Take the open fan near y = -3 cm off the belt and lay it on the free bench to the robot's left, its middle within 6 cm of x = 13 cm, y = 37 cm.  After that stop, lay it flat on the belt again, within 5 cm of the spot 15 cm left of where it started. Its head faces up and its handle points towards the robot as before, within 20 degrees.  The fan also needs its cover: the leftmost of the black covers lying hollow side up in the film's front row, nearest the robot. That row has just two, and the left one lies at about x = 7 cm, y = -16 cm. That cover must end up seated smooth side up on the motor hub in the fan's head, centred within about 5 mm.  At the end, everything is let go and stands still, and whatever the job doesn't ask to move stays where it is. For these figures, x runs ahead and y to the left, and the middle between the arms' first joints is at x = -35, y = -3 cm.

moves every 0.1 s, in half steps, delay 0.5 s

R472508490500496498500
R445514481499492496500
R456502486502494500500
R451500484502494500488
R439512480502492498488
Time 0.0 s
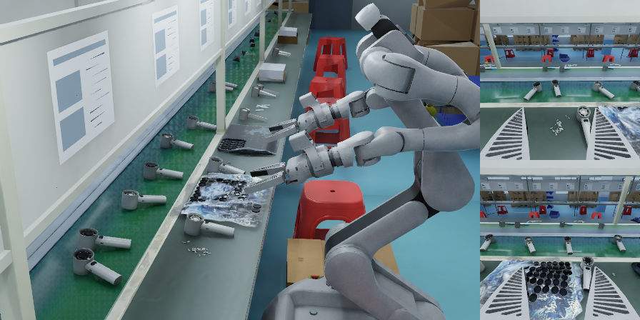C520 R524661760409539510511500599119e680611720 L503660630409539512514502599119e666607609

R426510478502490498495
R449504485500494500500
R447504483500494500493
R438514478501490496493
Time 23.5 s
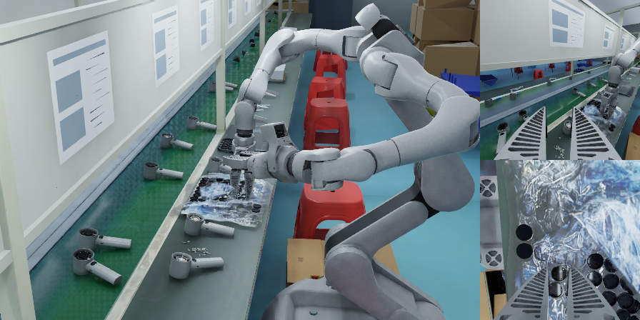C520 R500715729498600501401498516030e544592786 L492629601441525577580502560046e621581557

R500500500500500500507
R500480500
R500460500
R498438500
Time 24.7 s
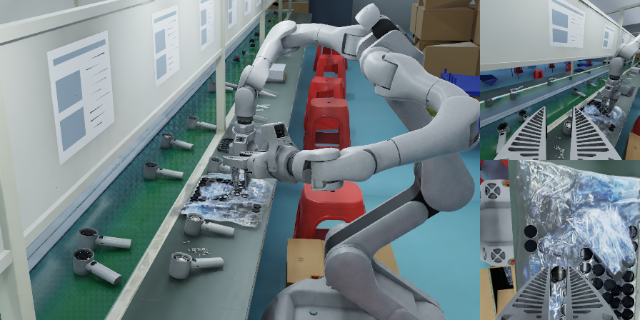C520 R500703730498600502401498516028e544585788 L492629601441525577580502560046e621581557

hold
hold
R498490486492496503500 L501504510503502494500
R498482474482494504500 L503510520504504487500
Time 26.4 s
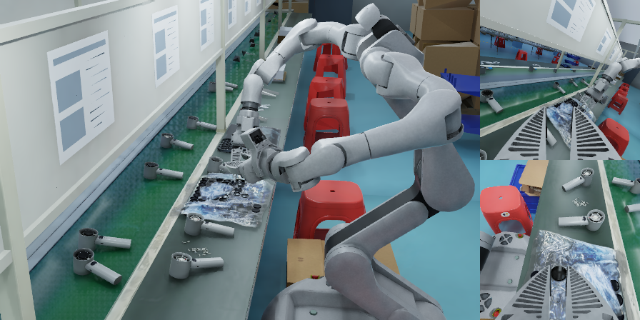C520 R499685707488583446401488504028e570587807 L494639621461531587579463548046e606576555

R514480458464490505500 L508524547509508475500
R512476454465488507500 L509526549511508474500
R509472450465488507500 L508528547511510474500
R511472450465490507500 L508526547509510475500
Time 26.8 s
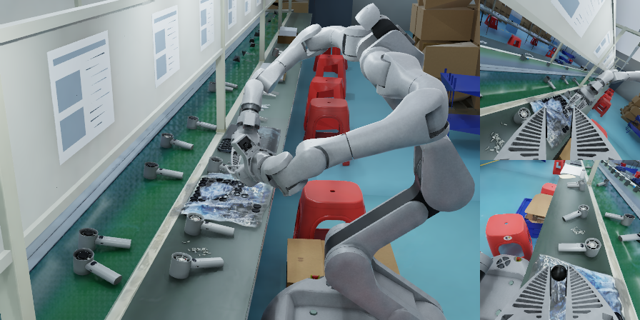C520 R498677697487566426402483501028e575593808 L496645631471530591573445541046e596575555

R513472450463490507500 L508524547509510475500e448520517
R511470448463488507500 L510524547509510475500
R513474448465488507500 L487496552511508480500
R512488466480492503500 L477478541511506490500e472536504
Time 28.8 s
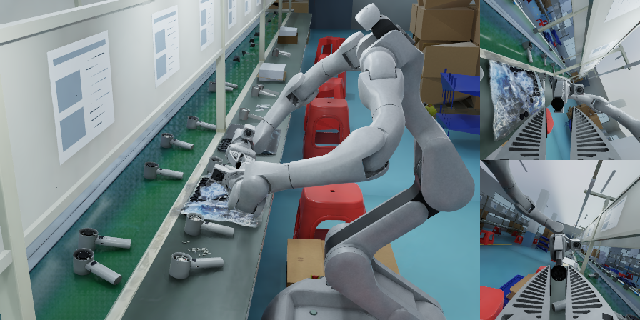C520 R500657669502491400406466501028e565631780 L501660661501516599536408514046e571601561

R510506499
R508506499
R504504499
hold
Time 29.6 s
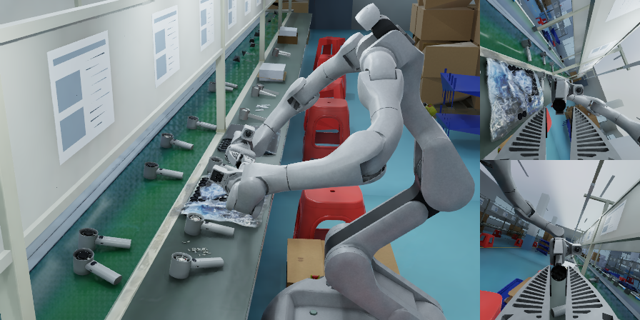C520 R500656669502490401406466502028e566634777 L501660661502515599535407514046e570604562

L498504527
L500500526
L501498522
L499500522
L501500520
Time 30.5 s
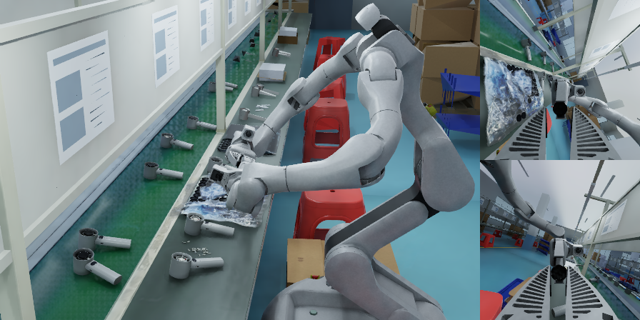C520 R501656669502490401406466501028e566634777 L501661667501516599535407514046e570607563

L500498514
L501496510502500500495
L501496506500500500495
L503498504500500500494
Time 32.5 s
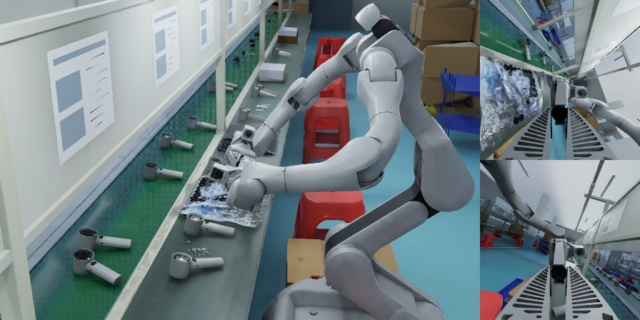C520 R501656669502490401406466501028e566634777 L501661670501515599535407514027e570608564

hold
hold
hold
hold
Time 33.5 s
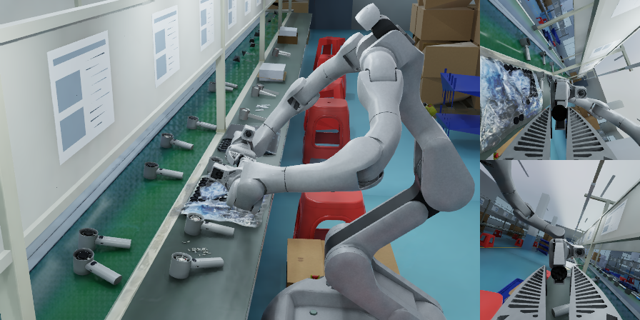C520 R501657670503490401406466500045e568633780 L501661669502515599535407514027e570607563

R493506505510524486500e552468557 L467530454467500507500
R491510509512528482500 L463530449461502507500
R491510511512530482500 L463530449461502507500
R491508509512530482500 L459524449463502509500
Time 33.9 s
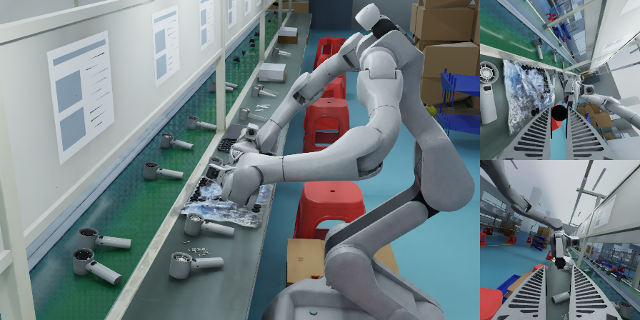C520 R500658678492494401405471510045e574629789 L497664657501530595538412527027e568599562

R493508509512528482500 L461526451463502509500
R493508509512528482505 L459522451463500509500
R493508509512528484505 L461522451463500509500
R493508507512528484500 L463526451463502509500
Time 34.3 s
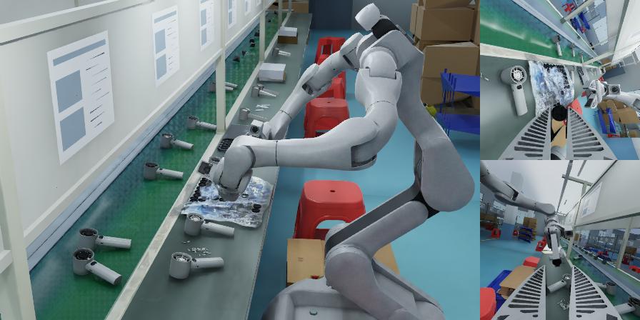C520 R497660679471505405406481528045e584621800 L490673644500556583542425551027e565593562

R493508507512528482500 L461526453463502509500
R495508507512528482500 L460522455463502509500
R495508505512528482500 L457518453463502511500
R495508505510528483500 L446508447463502513500
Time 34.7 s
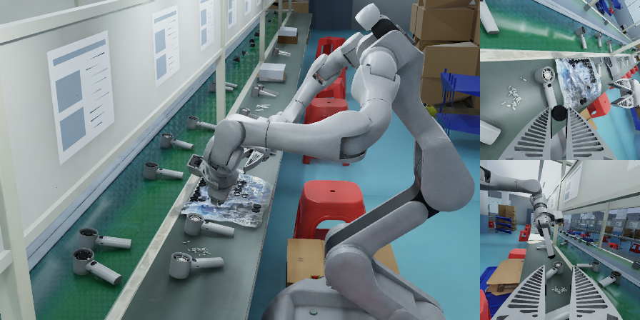C520 R496662680455515412411488544048e592615805 L483678634497575566545442568027e561590562

R497508505510528483500 L446510447463502511500
R496508503512526482500 L441502450463500513500
R498506498512526484500 L437498452464500515500
R494500499510524486500e459528481 L444500459468502515500
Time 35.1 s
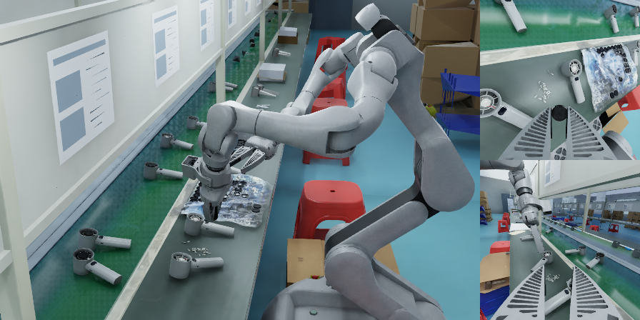C520 R494664681441529425420494560049e595611808 L477686623494590544548464580027e555586564

R497498494507518489500 L451500468473502512500
R507508495507514489500 L468506474479502507500
R503502495503508494500 L476498487489500506500
R499496494501508496505 L482500488490500503500
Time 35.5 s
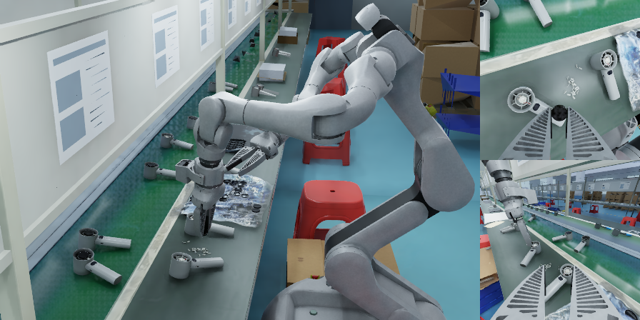C520 R492667683431543442434498575049e592612806 L470692610490598517550490586027e548580567

R496500501503510494505 L486508484488500502500e482488513
R498498498503508495500 L484504486490500503500
R498496498504506497500 L473494492493500507500
R500496498502504498500 L485502492492500503500
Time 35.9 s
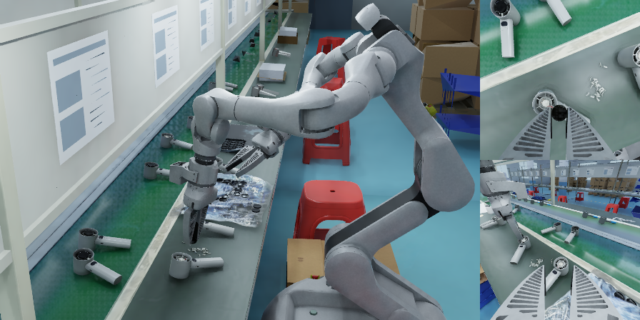C520 R492668683428551452443498582049e584616803 L464693604485599501551507586027e542578571

R498496498502504498500 L491506493494500501500
R496498501502506498500e492516487 L493506493494500501500e487482510
R496496501502504498500e494518487 L492506489492500501500e487478510
R508510499501504494500 L471484494495498507500
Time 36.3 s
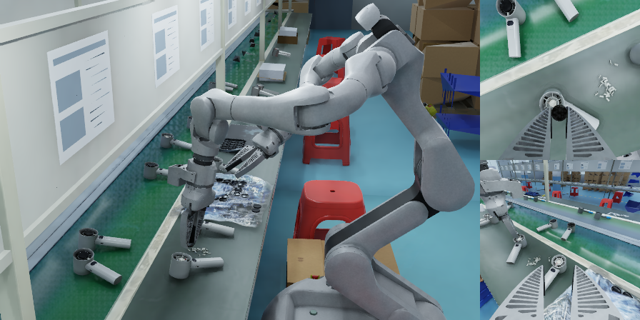C520 R492668683428554457448498585052e580618800 L461694601483598494551514585027e539577573

R506508501 L482492498
R502504500 L494500499
hold
hold
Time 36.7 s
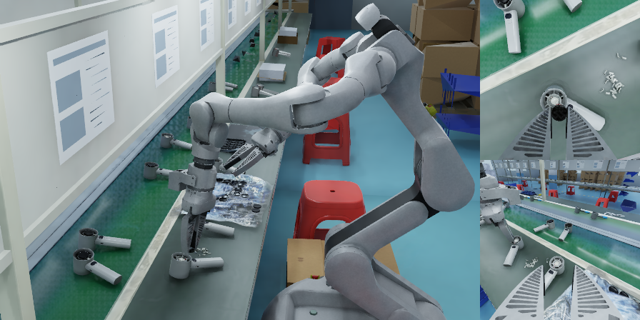C520 R491667683427555460451498587052e578620798 L461696599484598489552518584027e537576574

hold
hold
hold
hold
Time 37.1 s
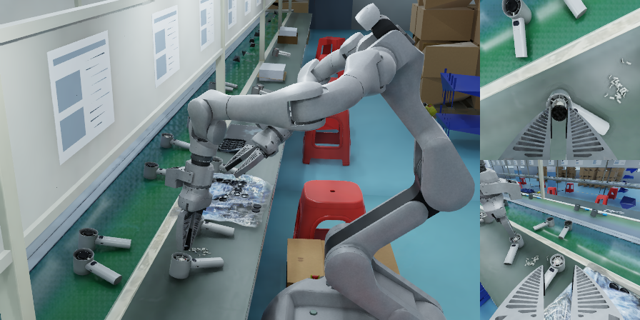C520 R491668683427556460451498587052e578621797 L460695599483598488551519584027e536575575

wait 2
L496510499
L494518499
L496520501
L500514500
L500512500e495486505
L500512500500502500500e493482505
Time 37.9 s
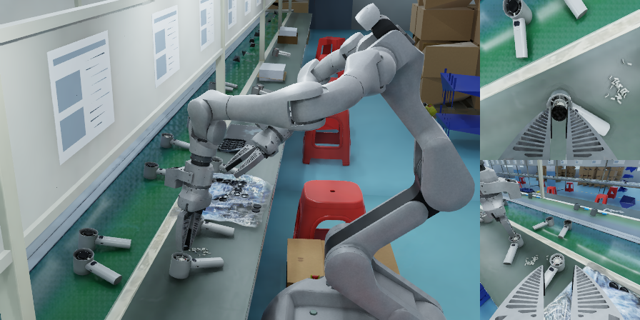C520 R491668683427556461451498587052e578621797 L459696599482598488551519584027e536575575

L481494507
L486500504
L496508501
L498508500
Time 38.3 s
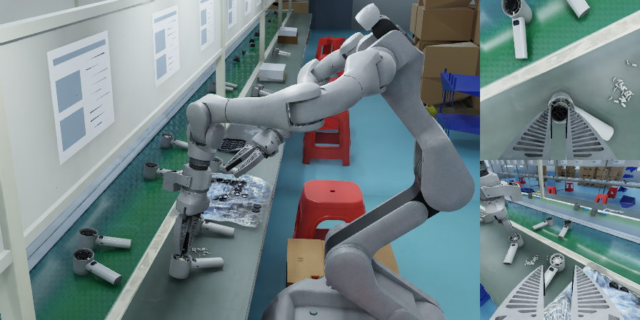C520 R491668683427556461451498587052e578621797 L460701598484598487551519584027e535575576

L502510500e493488507
L502508500e495488505
L487488506
L497496505
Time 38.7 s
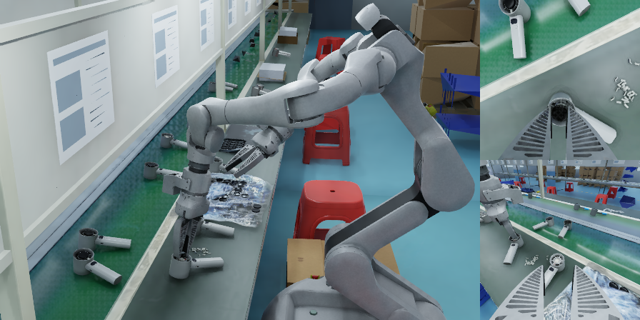C520 R491668683427556461451498587052e578621797 L457700599482598488551520584027e534574577

L499498504
L499498504
hold
hold
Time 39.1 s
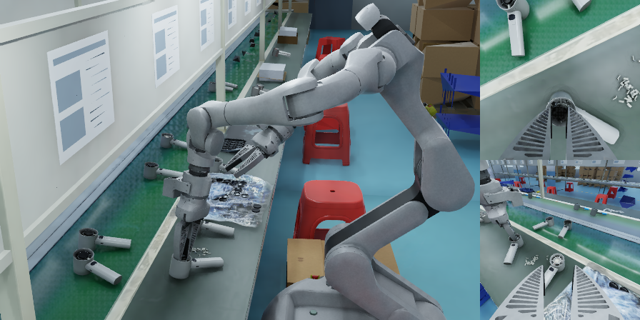C520 R491668683427556461451498587052e578621797 L458702598482598488551520583027e533573578

hold
L502500500
L504502499
L504502499500500500514
L502502500500500500508
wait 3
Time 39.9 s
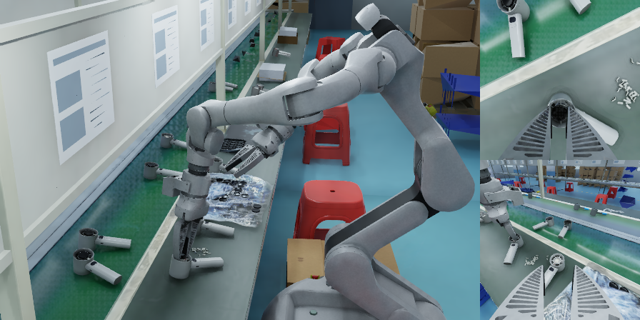C520 R491668683427556461451498587052e578621797 L458702599482598488551519584027e533573578

hold
R494510473 L504482501
R486520445 L508464503
R496516456 L506470499
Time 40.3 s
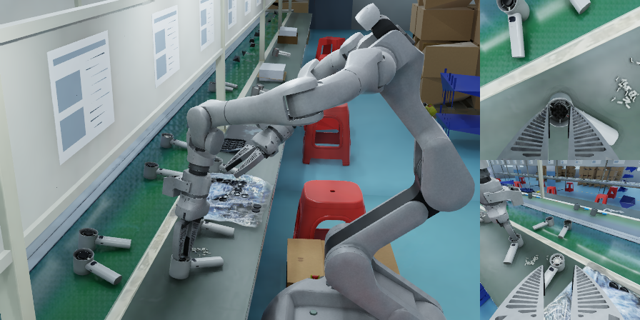C520 R491668683427556461451498587052e577623796 L458702599482598488551519584035e534572577

R496516454e525582434 L502472482498500500508e507472495
R488522443e543610401 L502466469500500500508e513466492
R512554426501498494500 L486446470503500504505
R514538442499498494500 L489462477
R497518446 L499472466
R488520439 L497470450
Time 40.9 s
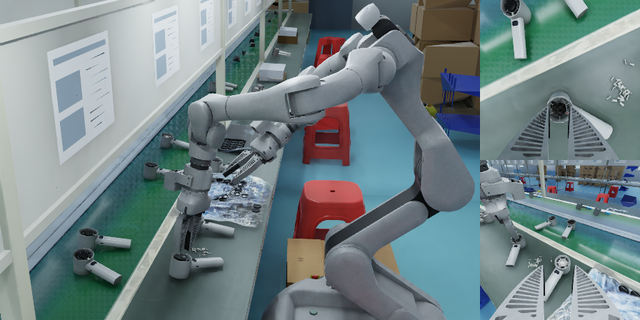C520 R485669674425554462452497588052e576633785 L461697597483598488552519583039e536569576

R486524429 L498466442
R493518448e514528438 L501476460e510474497
R491514449e523528432 L499474460e510474497
R495526434 L476450457
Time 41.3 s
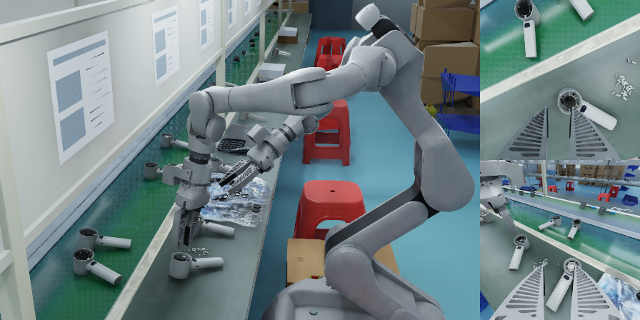C520 R486676664427557461452498588052e579645771 L458690592482598489552519583041e538565574

R492526426 L486456445
R497516446e518514439 L499474460
R489510447e525514434 L497474460
R495526434 L497470448
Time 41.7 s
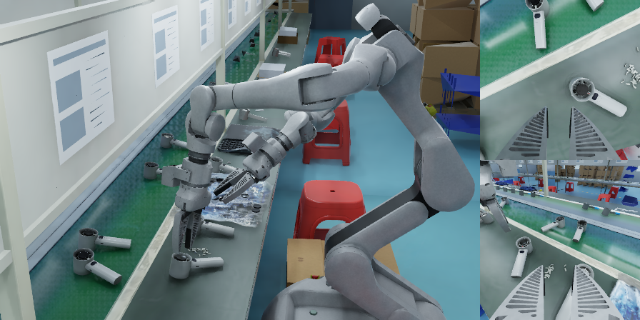C520 R482680652427556462453498588052e580650756 L458684582482598489552519583041e542562572

R492526426 L494464442e512474498
R494512444e514502444 L493472463e506474501
R487506447e518500439 L478468489
R493524434 L490486497
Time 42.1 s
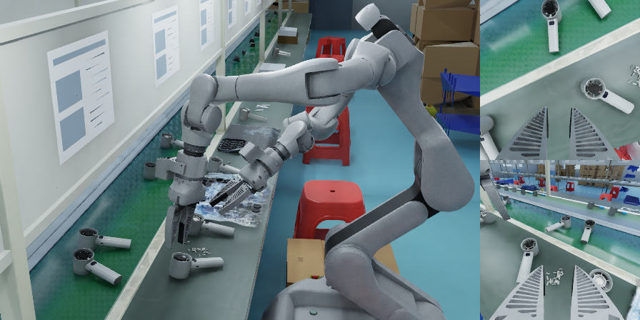C520 R480684643427556462452498588052e582653745 L457679574482598489552519583041e544559571

R490524429 L499498496
R492510445
R488502455e508490455 Le495482509
R490504457e512490456 Le493480511
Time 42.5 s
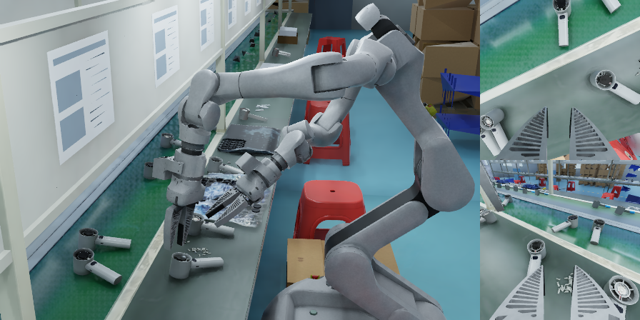C520 R477689630427557462453498588052e584653731 L456674566482598489552519584041e546556570

R499510460 L478478501
R496506468
R494502473 L508508497
R495498476 L506504497
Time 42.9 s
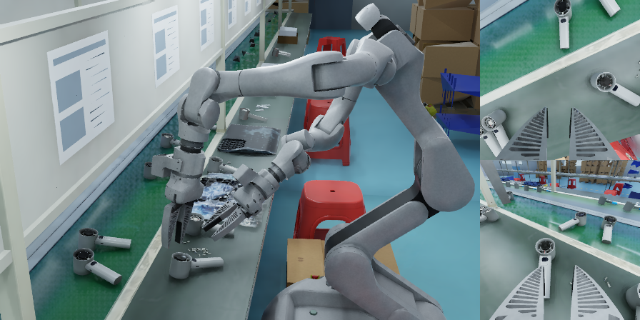C520 R475692621427556462452498588052e584651723 L459677566484598489552518584041e546555570

R495496478 Le495480511
R496496482 Le494478513
R496494482 L484482502
R496494484
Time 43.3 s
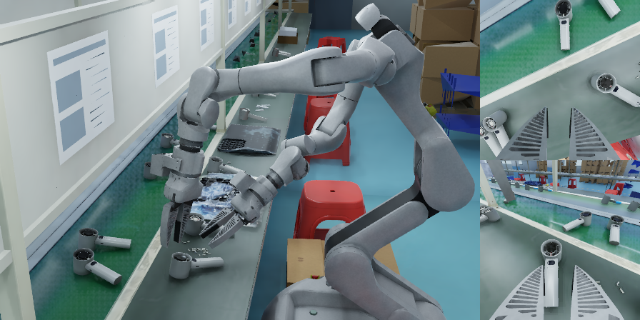C520 R474695616428558462453499588052e585649717 L456674566482598489552519583041e545553571

R496496484 L508506497
R496496484 L506506497
R496494488 Le493484511
R497492492 Le495486509
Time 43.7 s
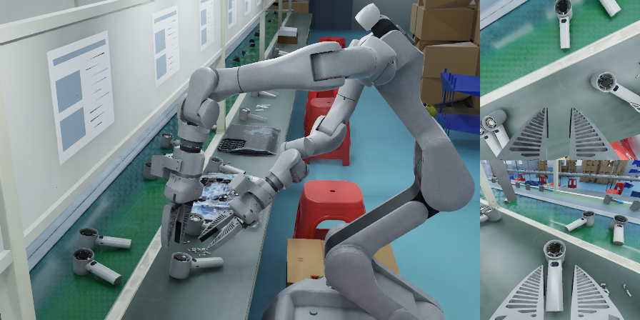C520 R474696613428557462453499588052e584648714 L455674566481598489552519583041e545551573

R497492494 L490488499
R499492494
R499494496 L506506497
R500496498 L506504499
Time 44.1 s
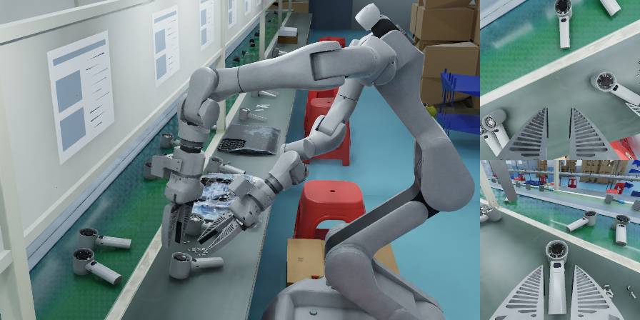C520 R473697611428557462453499588052e584647713 L458676566483598489552518584041e545550573

hold
hold
hold
hold
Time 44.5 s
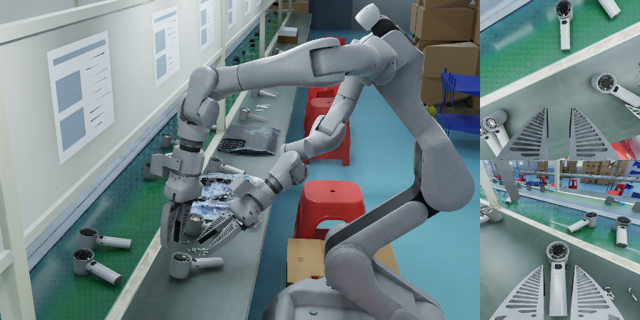C520 R473696611427557461452498588052e584647713 L456674566482598488551519583041e544549573

hold
R498524498500498500500
R495546497
R490556499
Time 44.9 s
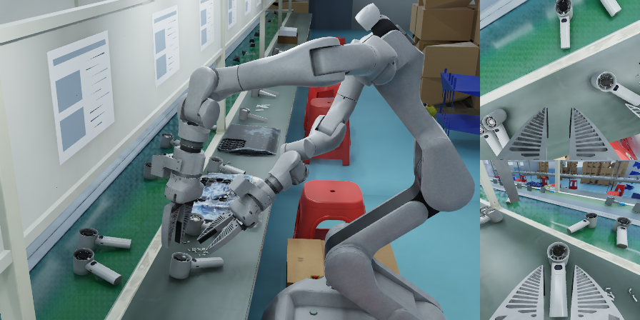C520 R473696611427557461452498588052e584647713 L456674566482598489551519584041e544549574

R487550496500498500500
R489536495
R492526499
R495518497
R498514498
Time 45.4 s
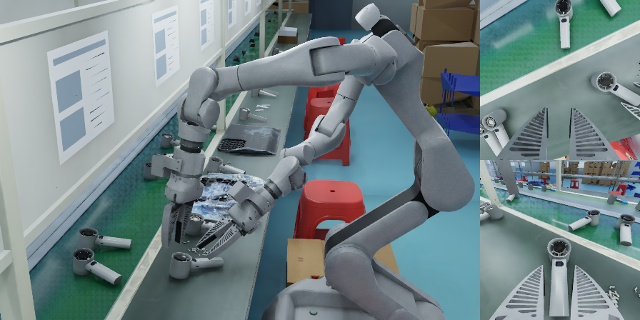C520 R472704610428556460451498587052e583647712 L456674566482598489551519584041e544549574

R500510500
R500508500
R502504500500500500494
R502502500500500500494
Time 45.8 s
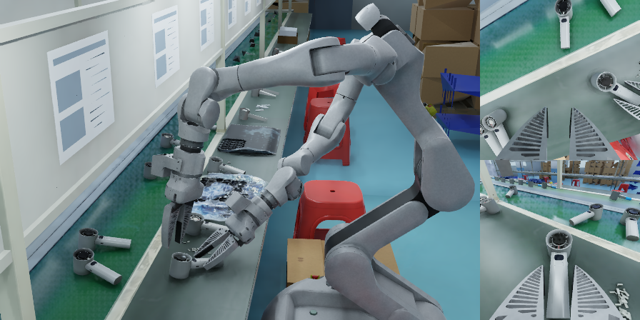C520 R471709609428556459450498587052e583646711 L456674566482598489551519584041e544549574

R502502500500500500488e492498503
R502502500500500500488
R497502506502502500488
R501504504502502498488
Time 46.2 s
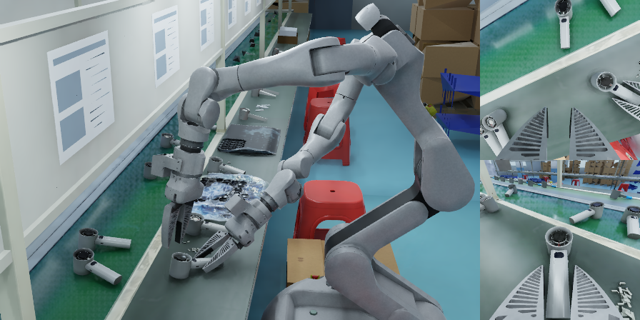C520 R471710609428556459450498587050e583646710 L456674566482598489551519584041e544549574

R501504504500502498494
R500504502500500498494
R495476509500500500494
R490448514500500500504
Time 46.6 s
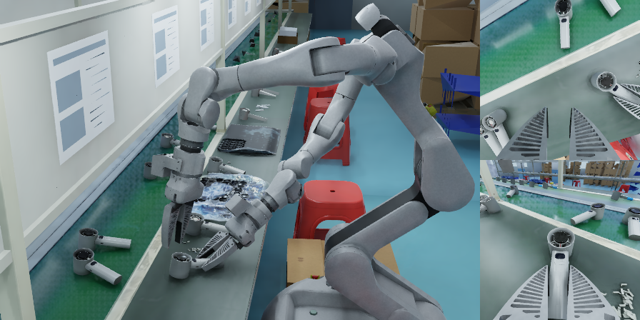C520 R471710609428556459450498586035e582646711 L456674566482598489551519584041e544549574

R480420517
R478408519
R485440512
R492478503
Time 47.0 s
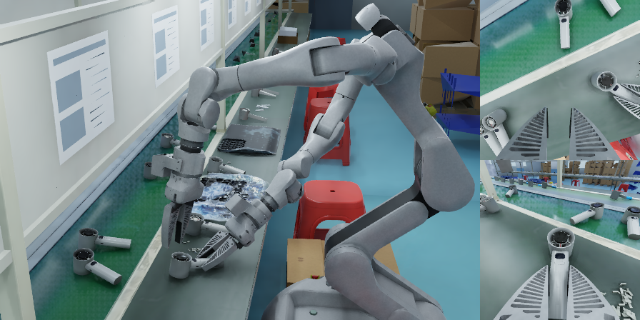C520 R471707610428556459450498587035e581646712 L456674566482598489551519584041e544549574

hold
R498496498
R498496498
R498496498
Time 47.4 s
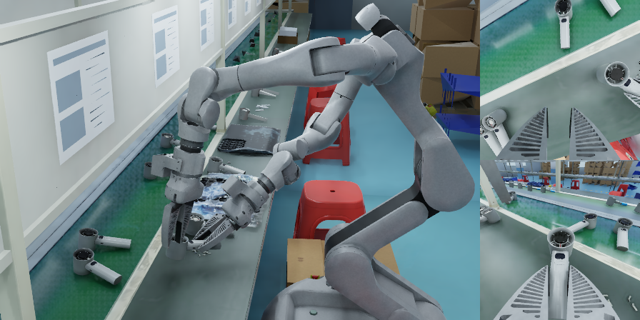C520 R468694612428556459450499587035e579646715 L456674566482598489551519584041e544549574

R498496500
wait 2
R486478516
R472460534
R460460550502502502500
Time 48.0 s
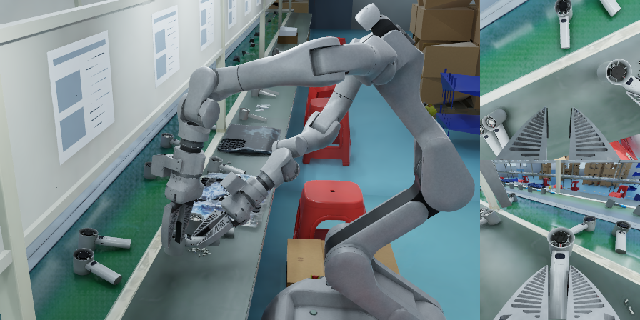C520 R467694613428556459450498587035e578646716 L456674566482598489551519584041e544549574

R457470554502504500500
R457474554
R472484534
R472494534500504500500
R464498545500506500500
R455498557500506500500
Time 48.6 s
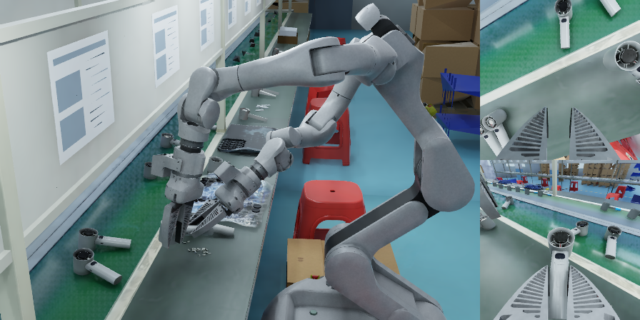C520 R461687621428557461451499587035e574646719 L456674566482598489551519584041e544549574

R471500536
R471500536500504500500
R464502545500504498500e493498509
R455502557500506498500
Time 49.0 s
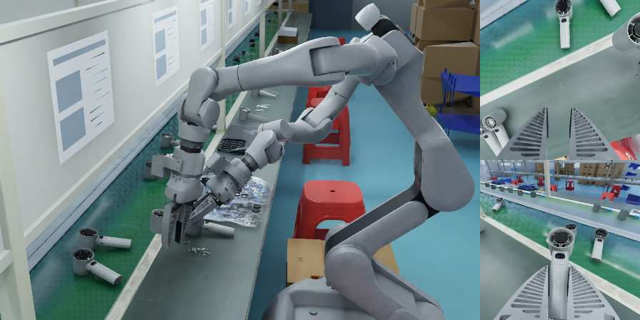C520 R453685630426557464455498589035e571645723 L456674566482598489551519584041e544549574

R473504538
R471504538502504500500
R460502550500506500500
R454502559500506500500
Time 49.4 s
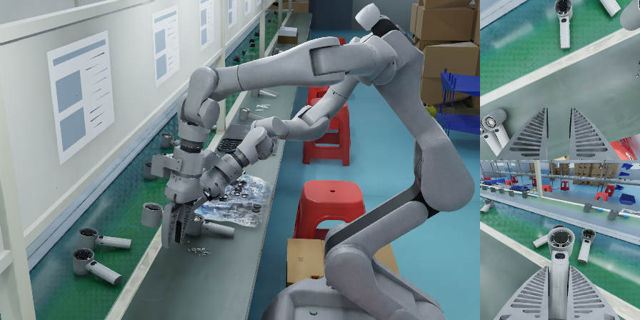C520 R446684639425557466458499591035e569645726 L456674566482598489551519584041e544549574

R469502537
R467500537500504500500
R460498548498506498500
R453498557500508498500
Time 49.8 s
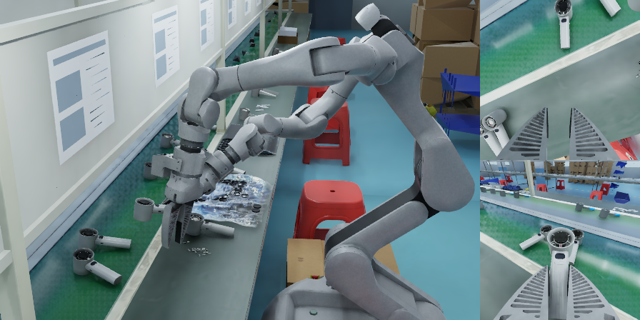C520 R438685649424557469462499592035e567644728 L456674566482598489551519584041e544549574

R469500537
R468498535500504500500
R460498548498504500500
R451498557498506500500
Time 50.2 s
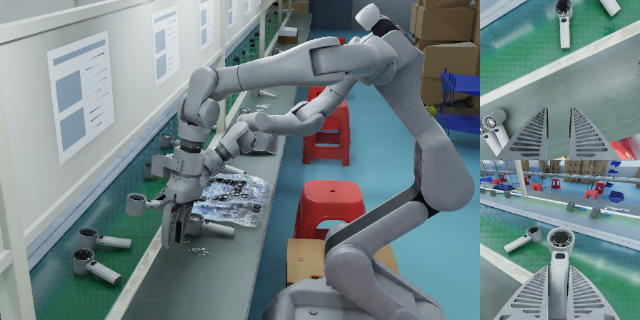C520 R431685658424558472465499594035e564643731 L456674566482598489551519584041e544549574

R467500539e490492499
R469506537500504500500e492494497
R467520543500504498500
R459520552500506500500
